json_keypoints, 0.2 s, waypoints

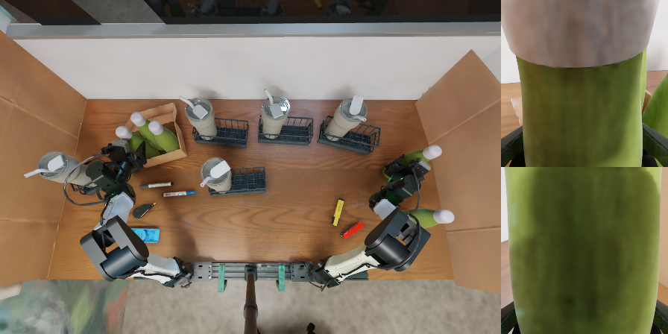R 403 -616 134, 72 -66 -20, -68 -74 0, 70. L 471 440 177, 96 -14 -23, -15 -99 0, 65. Camera 149 2 981, 27 0 -96, 0 -100 0
{"right": {"points": [316.1, -536.7, 158.8, 433.1, -582.9, 134.3, 372.3, -649.3, 134.6]}, "left": {"points": [355.7, 457.1, 204.7, 464.9, 397.9, 176.8, 477.3, 482.3, 176.5]}}

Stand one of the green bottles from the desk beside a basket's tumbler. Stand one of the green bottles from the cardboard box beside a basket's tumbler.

{"right": {"points": [319.9, -533.5, 224.6, 428.5, -588.6, 210.5, 397.5, -627.4, 210.8]}, "left": {"points": [353.7, 454.3, 264.4, 468.1, 417.7, 242.6, 473.9, 462.2, 244.1]}}
